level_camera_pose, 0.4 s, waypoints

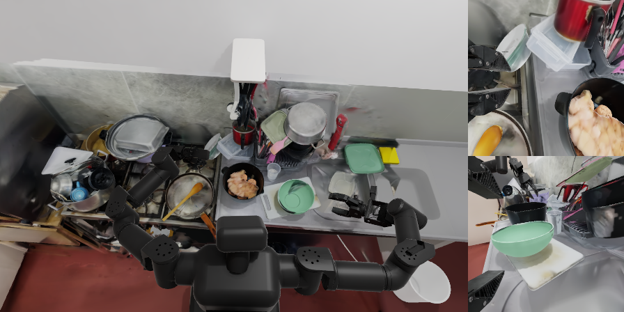R 453 1183 499, -79 44 43, 39 90 -21, 108. L -149 1202 750, 42 84 35, -9 42 -90, 30. Camera 1321, 1 84 54, 100 -1 0
R613796375421544543539590479108 L463801437542584535491542410030

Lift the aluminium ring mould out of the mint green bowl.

L453809450541584536517532407035
